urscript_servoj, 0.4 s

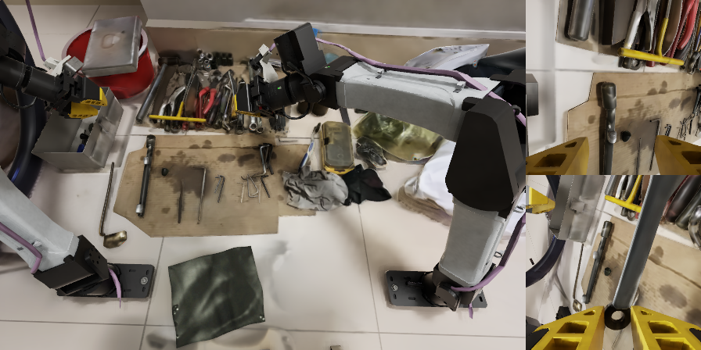R joints 40 120 95 -16 -34 38, 366 70 180, 12 84 -54, 38 -54 -75, 17. L joints 24 115 101 -76 35 12, 388 432 157, 23 -52 -82, 14 -82 56, 43. Camera -32 2 617, 46 2 -89, 3 -100 -1
servoj([0.6992, 2.0901, 1.6626, -0.2812, -0.5966, 0.6564]) # right
rq_move(210) # right
servoj([0.4229, 2.0142, 1.7558, -1.3229, 0.6089, 0.2137]) # left
rq_move(139) # left

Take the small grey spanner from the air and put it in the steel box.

servoj([0.7117, 2.1813, 1.6122, 0.1040, -0.7634, 0.8484]) # right
rq_move(255) # right
servoj([0.3301, 1.8595, 1.4296, -1.0062, 1.0203, -0.0481]) # left
rq_move(137) # left
